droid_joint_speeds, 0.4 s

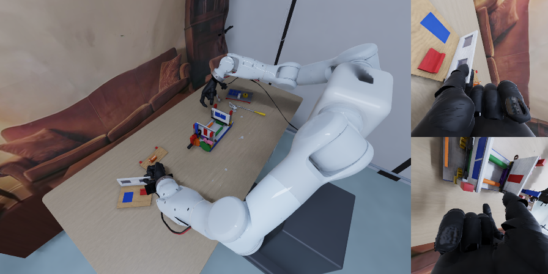R joints -37 -71 53 -52 -27 -1 60, 560 -106 157, -43 74 -52, -75 2 66, 43, tips 1 -124 193, 2 -174 196, -6 -136 119, 4 -135 105, 26 -135 103. L joints 58 -32 -24 -64 119 16 17, 556 424 59, 54 45 -71, 64 -77 0, 4, tips 26 145 184, 23 160 180, -2 143 106, 14 142 90, 40 133 86. Camera 75 610 843, 39 -54 -75, -81 -59 0

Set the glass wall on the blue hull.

[0.00, 0.00, 0.00, 0.00, 0.00, 0.00, 0.00, 0.50, 0.000, 0.000, 0.000, 0.000, 0.000, 0.000, 0.000, 0.000, 0.000, 0.000, 0.000, 0.000, 0.000, 0.000, 0.000, 0.12, -0.05, -0.01, -0.56, -0.02, -0.24, -1.01, 1.00, 0.000, 0.000, 0.000, 0.000, 0.000, 0.000, 0.000, 0.000, 0.000, 0.000, 0.000, 0.000, 0.000, 0.000, 0.000]
